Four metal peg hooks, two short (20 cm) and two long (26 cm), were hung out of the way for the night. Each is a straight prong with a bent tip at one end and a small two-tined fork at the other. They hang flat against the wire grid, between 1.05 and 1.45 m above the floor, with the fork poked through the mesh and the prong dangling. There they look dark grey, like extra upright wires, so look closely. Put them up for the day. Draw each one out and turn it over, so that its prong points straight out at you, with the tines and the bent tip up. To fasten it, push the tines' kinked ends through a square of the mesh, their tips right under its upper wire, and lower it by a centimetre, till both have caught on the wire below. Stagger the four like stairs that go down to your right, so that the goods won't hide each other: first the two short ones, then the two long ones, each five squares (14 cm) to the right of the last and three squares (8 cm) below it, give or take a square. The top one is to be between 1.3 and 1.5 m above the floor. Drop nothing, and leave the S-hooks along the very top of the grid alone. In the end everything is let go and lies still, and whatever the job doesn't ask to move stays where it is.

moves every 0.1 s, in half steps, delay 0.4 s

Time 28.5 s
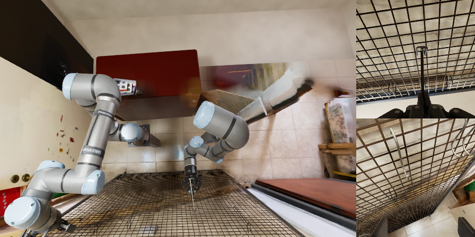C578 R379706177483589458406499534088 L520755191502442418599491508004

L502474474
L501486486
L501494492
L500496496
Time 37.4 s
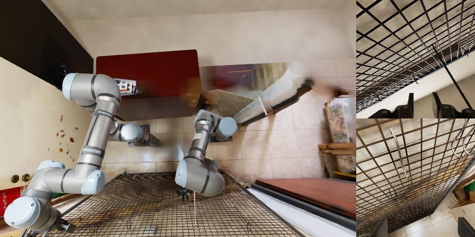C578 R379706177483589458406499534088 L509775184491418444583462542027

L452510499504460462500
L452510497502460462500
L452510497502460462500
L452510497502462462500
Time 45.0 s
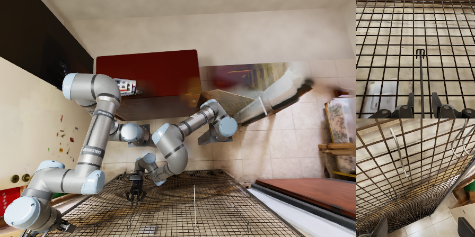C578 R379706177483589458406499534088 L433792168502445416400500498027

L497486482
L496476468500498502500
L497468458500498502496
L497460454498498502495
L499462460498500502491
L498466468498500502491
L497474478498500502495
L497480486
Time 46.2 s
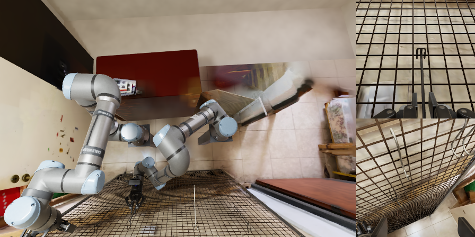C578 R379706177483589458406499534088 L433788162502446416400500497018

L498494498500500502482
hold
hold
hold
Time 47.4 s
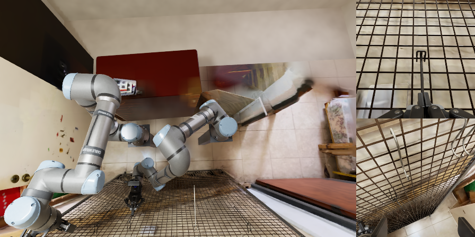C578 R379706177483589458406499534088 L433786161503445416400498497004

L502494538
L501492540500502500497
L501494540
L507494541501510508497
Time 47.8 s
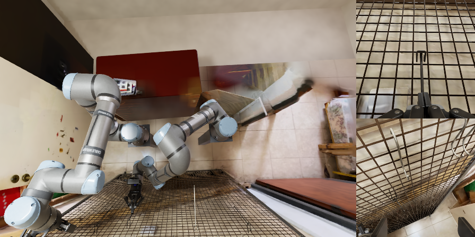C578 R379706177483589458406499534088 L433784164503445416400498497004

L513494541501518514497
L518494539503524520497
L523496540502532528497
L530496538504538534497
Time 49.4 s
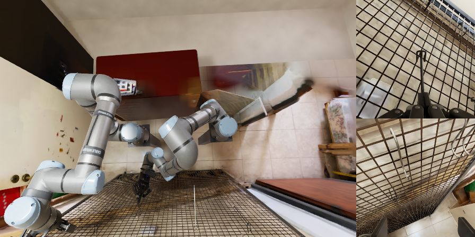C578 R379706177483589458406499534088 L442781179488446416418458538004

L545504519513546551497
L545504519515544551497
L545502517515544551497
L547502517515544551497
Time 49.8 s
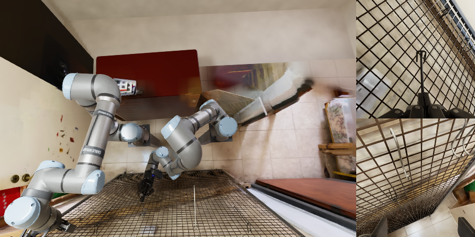C578 R379706177483589458406499534088 L447781181482447417437441551004

L547502517517542553497
L547502517517542553497
L547502517517542553497
L547502517517542553497
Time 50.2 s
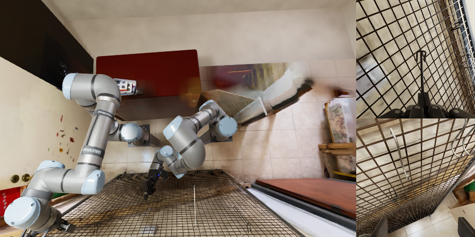C578 R379706177483589458406499534088 L452781183478447418462427557004

L545502517519540553497
L547502517518540555497
L547502517518538555497
L547502519518538555497
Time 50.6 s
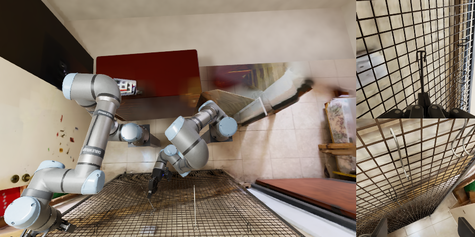C578 R379706177483589458406499534088 L458781185476447419490418556004

L545502519518536557497
L545502519520534557497
L545502517520532557497
L547502517520530559497
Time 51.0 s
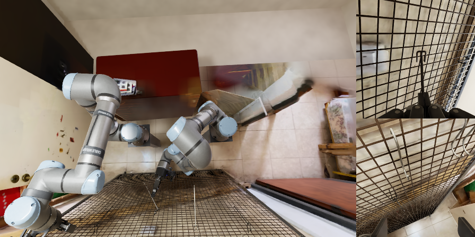C578 R379706177483589458406499534088 L463781187474447419518415550004

L547500517522528560497
L547500517522524562497
L545500517522522562497
L545498517522520564497
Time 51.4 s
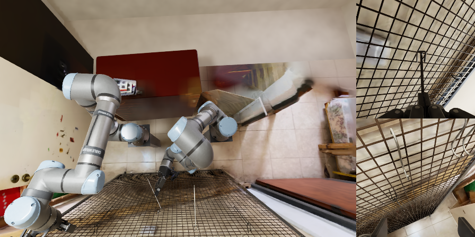C578 R379706177483589458406499534088 L468781189475447419545420539004

L543498517522520564497
L543496515522518564497
L543496515522516564497
L543492513522514564497
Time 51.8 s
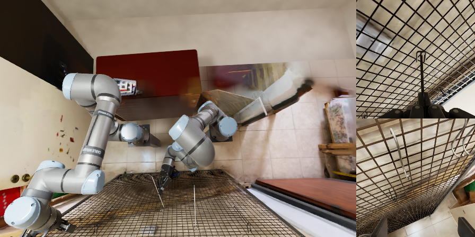C578 R379706177483589458406499534088 L473780191480449417568431526004

L541490513522514564497
L542486509522512566497
L542482507522512566497
L542466495520510565497
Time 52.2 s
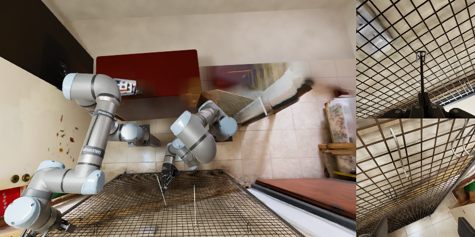C578 R379706177483589458406499534088 L478779193487452414586451515004

L541450487520510565497
L532434472515506549497
L521420459510504535497
L513428453507502518497
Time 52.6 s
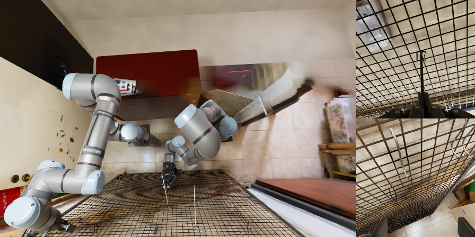C578 R379706177483589458406499534088 L483777193495457410597475506004

L509440450503502510497
L504460462
L504476474
L503488484
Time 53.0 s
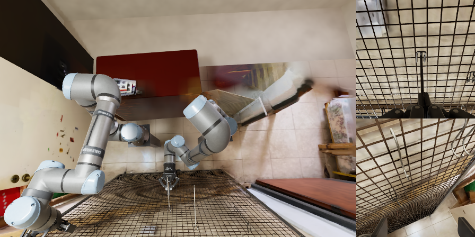C578 R379706177483589458406499534088 L487770191501462407600497502004

L501496492
L500498496
hold
hold
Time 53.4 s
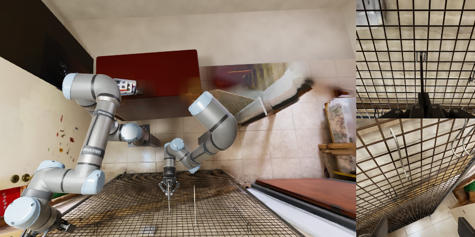C578 R379706177483589458406499534088 L488764186501463407600500502004

hold
hold
L501498488
L503494478500498498497
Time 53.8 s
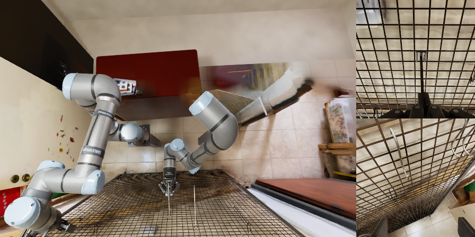C578 R379706177483589458406499534088 L488764185501463407600500501004

L503494478
L502492476
L501492478
L501492480
L501490480
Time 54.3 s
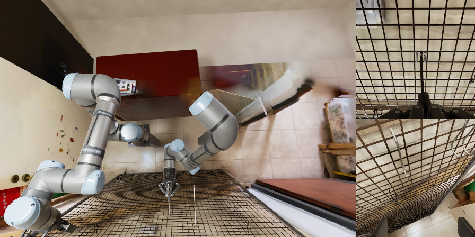C578 R379706177483589458406499534088 L488763184501463407600500502004

L501490480
L501490480
L501492480
L499496480
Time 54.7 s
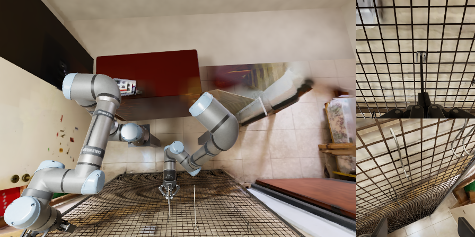C578 R379706177483589458406499534088 L488763181502463407600499502004

L499504484
L501512488
L500522498492500499497
L500530504484500501497
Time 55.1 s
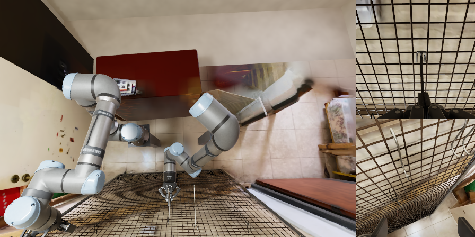C578 R379706177483589458406499534088 L488761179502463407600499502004

L499532510478500501497
L501530512480500499497
L501530510478500499497
L501528508476500498497
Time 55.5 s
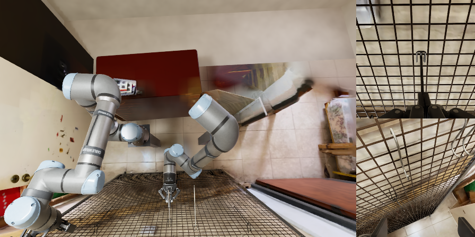C578 R379706177483589458406499534088 L488762177502462407600499502004

L502528506476500498497
L502528506476500498497
L502528506476498498497
L502526504478498499497
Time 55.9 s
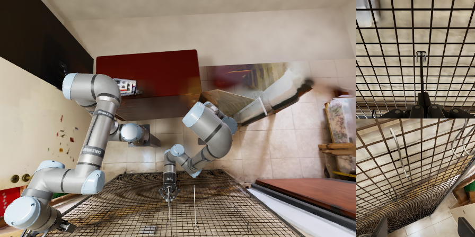C578 R379706177483589458406499534088 L488765178502454411600500502004

L502524504480498499497
L502522502480500499497
L502518500482500499497
L502518500484500499497
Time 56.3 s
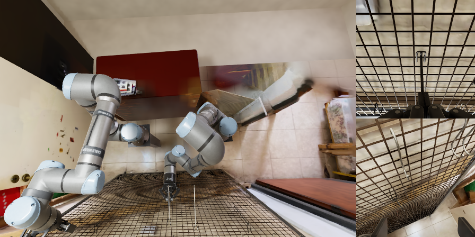C578 R379706177483589458406499534088 L488768179502445416600500502004

L500516500486500499497
L500514500488500499497
L500512500488500499497
L500512500490500499497
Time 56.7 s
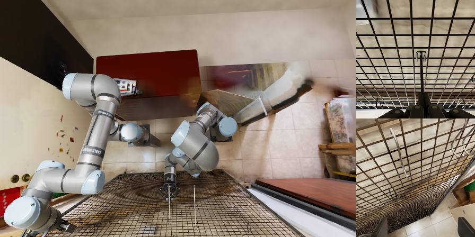C578 R379706177483589458406499534088 L488770179502439421600499503004

L500510500490500499497
L500510500492500499497
L500510500492500499497
L500510500492500499497
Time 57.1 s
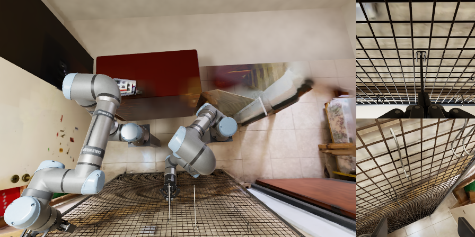C578 R379706177483589458406499534088 L488772179501434425600499502004

L500510500492500499497
L500512500490498499497
L500512500490498499497
L502512498490498499497
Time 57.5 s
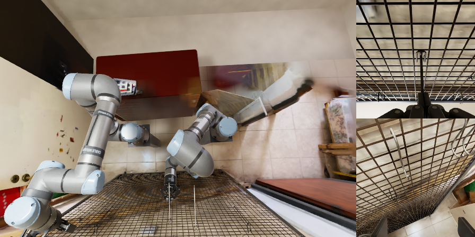C578 R379706177483589458406499534088 L488772179501431427600499502004

L502512498492500499497
L502510498494500500497
L502508498
L502506498
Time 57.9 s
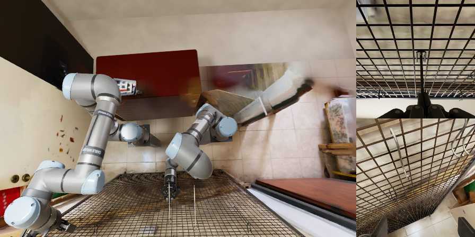C578 R379706177483589458406499534088 L488773179501429430600499503004

L502506498
L502506498
L502506498
L502506498
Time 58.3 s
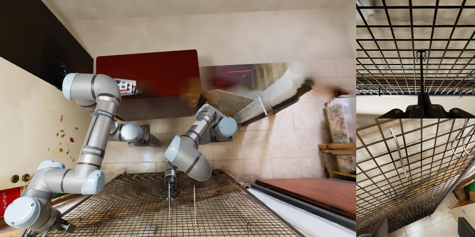C578 R379706177483589458406499534088 L488774179501426432600499502004

L502504498
L502506498
L502506500
L502506500
L502506500
L502506500500498500523
L502506502502498500523
L501514508502498500523
L501522516502500500523
L498530524500500500510
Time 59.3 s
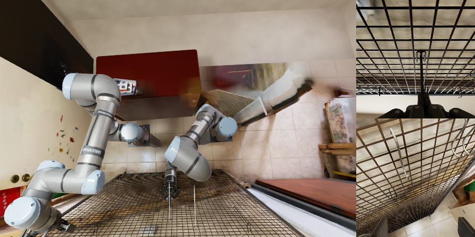C578 R379706177483589458406499534088 L488774179501426433600499502004

L500536530
L502540534
L502542536502502500500
L502542536
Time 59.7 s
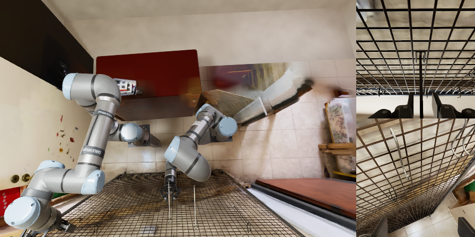C578 R379706177483589458406499534088 L488775179502426432600500503027

L502542536
L502538534
L510538531508504505500
L518538527511508509500
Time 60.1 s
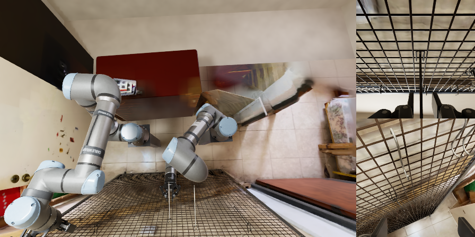C578 R379706177483589458406499534088 L488779183502426433600500503027

L524538526515512511500
L525534522517512513500
L531532516521514515500
L535528512523516518500
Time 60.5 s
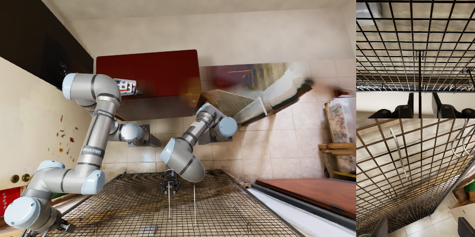C578 R379706177483589458406499534088 L488783186502427432600501502027

L540522509525518520500
L544518505527520522500
L546516501527520524500
L548514497527520524500
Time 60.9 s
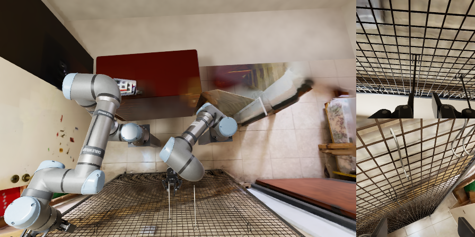C578 R379706177483589458406499534088 L491787189502432427600506497027

L548512495526520526500
L550512495526520526500
L550510495526518526500
L551510493528518526500
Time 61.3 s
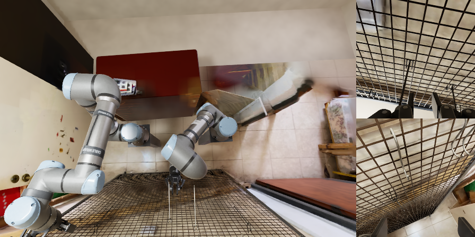C578 R379706177483589458406499534088 L496789189501440420598515490027

L551508493528518528500
L551508493528518528500
L551508493526518528500
L551508493526516528500
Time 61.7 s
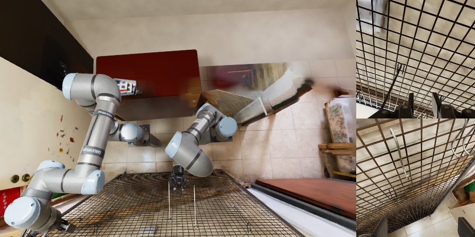C578 R379706177483589458406499534088 L501790188500449414595527484027

L551508493526516528500
L551506493526516528500
L551506493528516530500
L551506493528514530500
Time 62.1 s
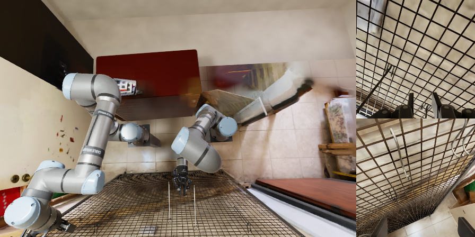C578 R379706177483589458406499534088 L507791187499459409590540481027

L551506493528514530500
L551508493526514530500
L551508493526512530500
L550508495526512532500
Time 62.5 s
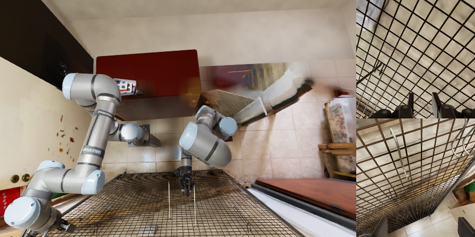C578 R379706177483589458406499534088 L513792185497468405583552480027

L548506495526512532500
L548506495528512532500
L548506495528510532500
L546506495526510532500
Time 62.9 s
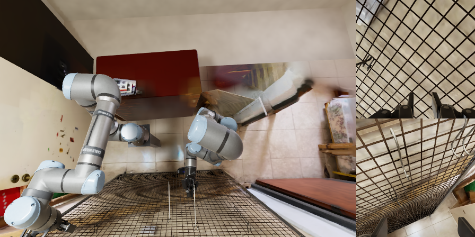C578 R379706177483589458406499534088 L518792184495477403576563481027

L546508497526510532500
L548508497526508534500
L546508497526508534500
L546508497526508534500
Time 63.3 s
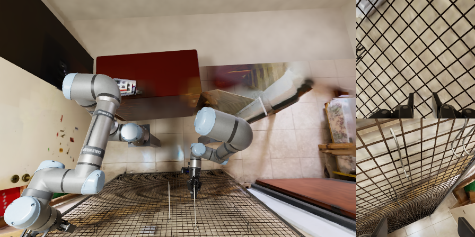C578 R379706177483589458406499534088 L525792183492488401564575486027

L546506497528508534500
L544506499526506534500
L544506499526506534500
L544506499526506536500
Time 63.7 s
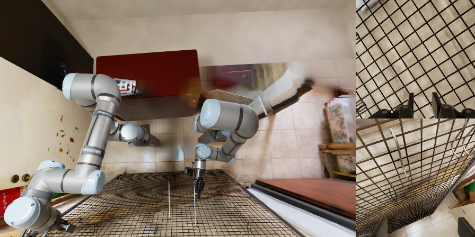C578 R379706177483589458406499534088 L530793182489497401553584492027

L542506499524506534500
L544506499524504536500
L544504499524504538500
L542504499522504535500
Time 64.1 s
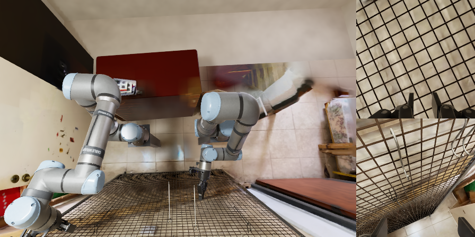C578 R379706177483589458406499534088 L536793181486506401541591500027

L542502499522504537500
L544502499522504537500
L540500499520504535500
L542500499520504537500
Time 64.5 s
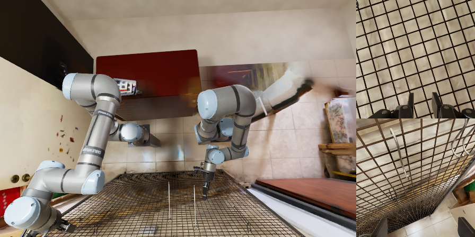C578 R379706177483589458406499534088 L541794181482514403527596509027

L544500501518504539500
L542500501516504537500
L544500503514502539500
L544500503513502541500
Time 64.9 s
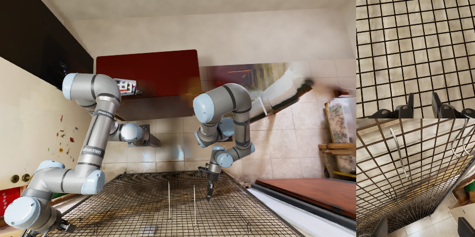C578 R379706177483589458406499534088 L546794181478520404513598517027

L542500503512502539500
L544500505511502543500
L546498505509502543500
L546498505507502545500
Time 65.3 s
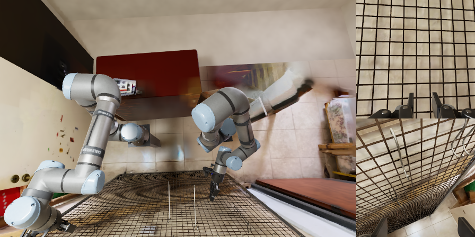C578 R379706177483589458406499534088 L551794181473522406498597524027

L548498505505500546500
L548498507503500548500
L546498507501498546500
L548498507501496548500
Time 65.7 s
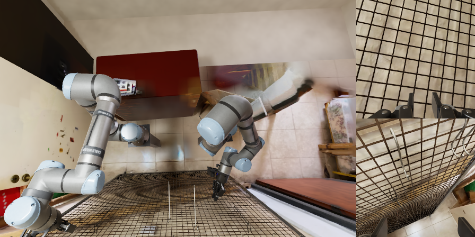C578 R379706177483589458406499534088 L556794181469522408481594529027

L548498505499496550500
L544498505497494546500
L546498505495494548500
L546498505495492550500
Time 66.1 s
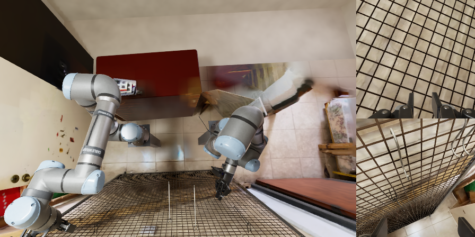C578 R379706177483589458406499534088 L562794182465517408464588530027

L542498505495492544500
L542498503493490546500
L544500507493492548500
L534500502494492538500
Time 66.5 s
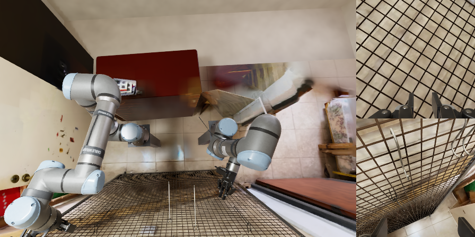C578 R379706177483589458406499534088 L567794182464509407446579529027

L528500500494492532500
L530500500494490536500
L536498498491488544500
L532500498492488538500
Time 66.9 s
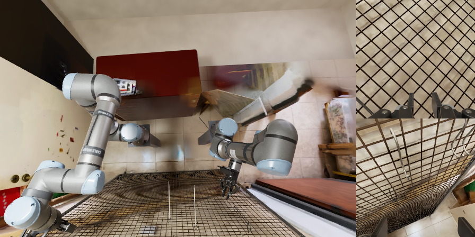C578 R379706177483589458406499534088 L573794183466500406431568525027

L538500496491486544484
L542500497491486546484
L538500498491488540484
L540498497491486546490
